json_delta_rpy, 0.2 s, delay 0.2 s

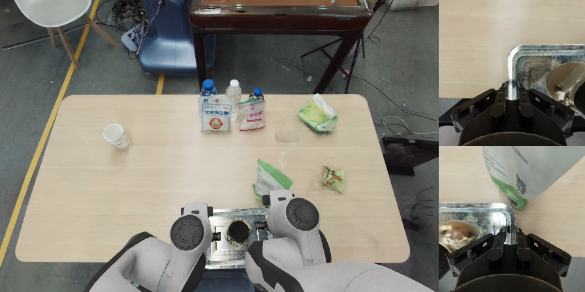R 303 -201 55, -1 0 -100, 7 -100 0, 20. L 260 34 60, 0 -1 -100, 7 -100 1, 19. Camera 235 -34 895, 40 2 -92, 3 -100 -1

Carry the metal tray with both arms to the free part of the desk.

{"right": {"grip": 0.00}, "left": {"grip": 0.00}}
